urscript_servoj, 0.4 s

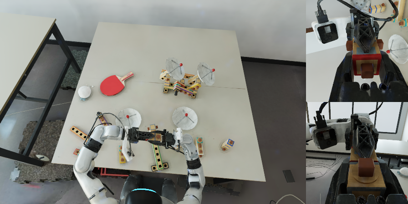R joints -47 -29 11 8 53 18 66, 292 4 293, -5 96 28, 100 4 5, 31. L joints -92 60 -74 25 -13 -64 -26, 294 0 292, 6 -95 -29, 4 29 -96, 31. Camera 65 -12 1050, 47 2 -88, 6 -100 1
servoj([-0.8138, -0.4994, 0.1937, 0.1343, 0.9328, 0.3113, 1.1510]) # right
rq_move(160) # right
servoj([-1.6132, 1.0428, -1.2972, 0.4384, -0.2261, -1.1145, -0.4570]) # left
rq_move(160) # left

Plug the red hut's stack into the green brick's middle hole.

servoj([-0.8130, -0.4969, 0.1928, 0.1248, 0.9266, 0.3190, 1.1459]) # right
rq_move(255) # right
servoj([-1.6133, 1.0430, -1.2972, 0.4413, -0.2264, -1.1193, -0.4588]) # left
rq_move(97) # left
